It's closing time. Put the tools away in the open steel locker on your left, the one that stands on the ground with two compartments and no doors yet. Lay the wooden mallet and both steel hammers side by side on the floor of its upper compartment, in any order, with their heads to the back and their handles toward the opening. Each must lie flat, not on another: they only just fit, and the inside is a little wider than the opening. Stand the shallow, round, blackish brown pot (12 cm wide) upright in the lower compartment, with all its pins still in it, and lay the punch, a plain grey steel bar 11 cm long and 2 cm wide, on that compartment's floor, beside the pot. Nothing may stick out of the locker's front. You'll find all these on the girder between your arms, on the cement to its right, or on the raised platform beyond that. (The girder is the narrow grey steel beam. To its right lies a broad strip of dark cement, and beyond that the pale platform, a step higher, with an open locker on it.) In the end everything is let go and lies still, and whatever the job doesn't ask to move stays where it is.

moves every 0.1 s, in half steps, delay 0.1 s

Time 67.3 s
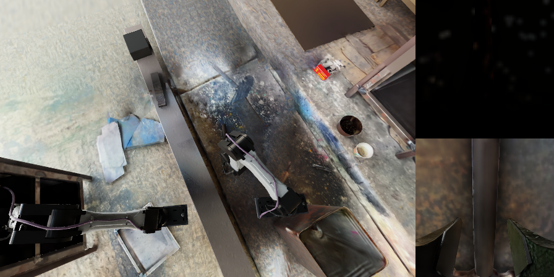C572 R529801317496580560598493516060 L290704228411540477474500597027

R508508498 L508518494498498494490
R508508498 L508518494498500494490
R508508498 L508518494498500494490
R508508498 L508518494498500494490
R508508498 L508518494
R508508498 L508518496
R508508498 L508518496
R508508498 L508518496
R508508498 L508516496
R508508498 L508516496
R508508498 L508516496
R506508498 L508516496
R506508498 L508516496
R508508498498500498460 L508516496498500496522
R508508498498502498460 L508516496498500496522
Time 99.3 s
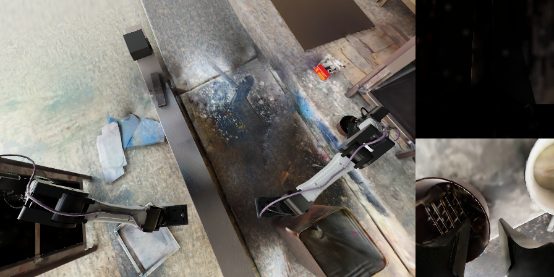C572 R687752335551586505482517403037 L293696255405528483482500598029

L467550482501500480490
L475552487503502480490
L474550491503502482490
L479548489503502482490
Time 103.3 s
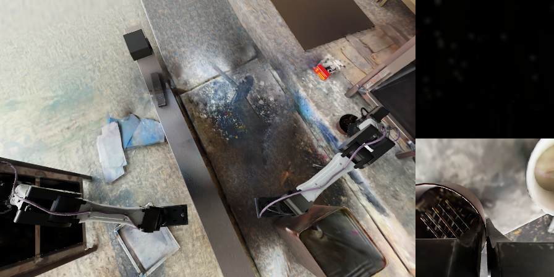C572 R688752335551586506482517403005 L282704251409537484482499598049

R496502498 L510516509498500494500
R496502498 L510516507498500494500
L510516507498500494500
L508516502498500494500
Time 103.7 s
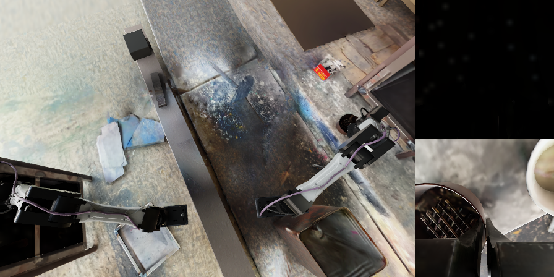C572 R688752335551586506482517403005 L282704251409537484482499598049

R498486500 L534498506498500500500
R498470500 L557482511496500506500
R498456500 L581468514495500510500
R496454500 L571460516496502508500
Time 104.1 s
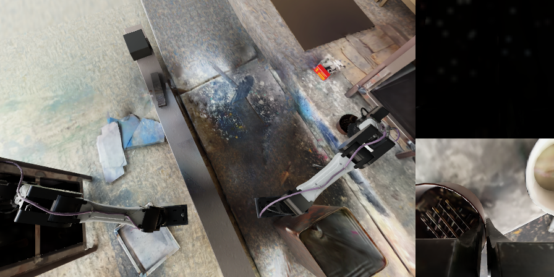C572 R688752335551586505481518403005 L286704251408534482481499598049

R478432501498492500497 L569458520498504506500
R460410504496484502497 L569452522498504508500
R448388507498478500497 L581448522500504506500
R467384524502478494497 L563446523500504506500
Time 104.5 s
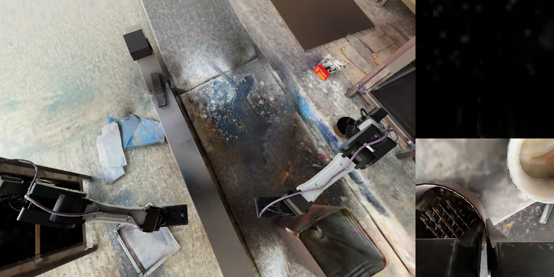C572 R682751330546589501480511403005 L297704252408534481480500598049

R462382542509470490497 L561444523500504506500
R457384554513466487497 L565440521502504508500
R441386555515460489497 L579438522504504506500
R469392560519468485497 L557438521504504508500
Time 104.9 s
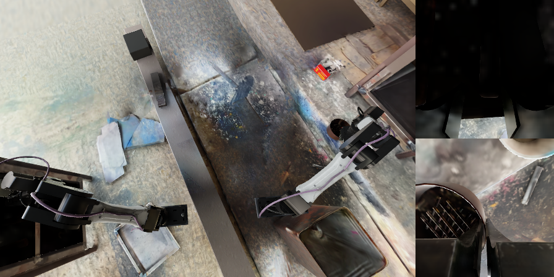C572 R670747327540591499490503401004 L309704255409536481481503598049

R472396567523466483497 L557436523505506510500
R469400564523464483497 L563432523505508510500
R451402557523460485497 L579426526505508510500
R465404564523466485497 L559422527507508512500
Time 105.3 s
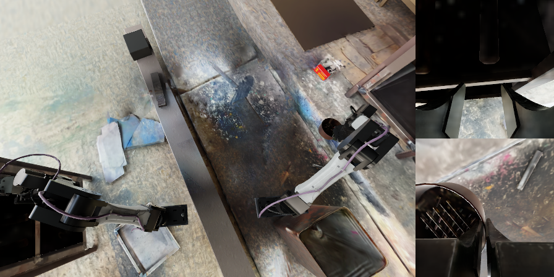C572 R659743327537593502504501400004 L320704257410540483484506599049

R464404568527464483497 L554418533507516514500
R458408566527464483497 L560422535505524514500
R451412557525462485497 L568430538503530510500
R445412561525460487497 L567428552501542510500
